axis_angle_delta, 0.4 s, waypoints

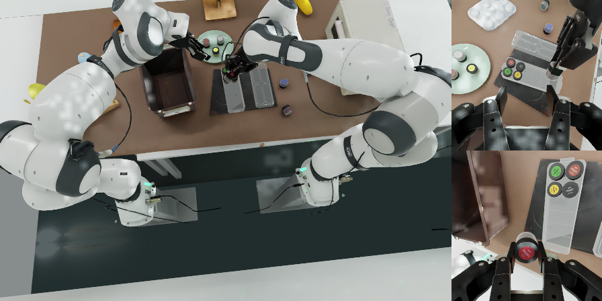R 364 -64 186, -5 47 -88, 6 -88 -48, 33. L 416 33 263, 7 -58 -81, -93 -34 16, 56. Camera -209 7 1086, 28 -2 -96, -10 -99 -1

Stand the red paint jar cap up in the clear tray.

right position: 3.6 0.5 -8.4; rotation: -0.99 -0.10 -0.04 25.4; gripper: 0.0
left position: 9.6 1.0 -5.1; rotation: 0.40 0.51 0.76 27.8; gripper: 5.7
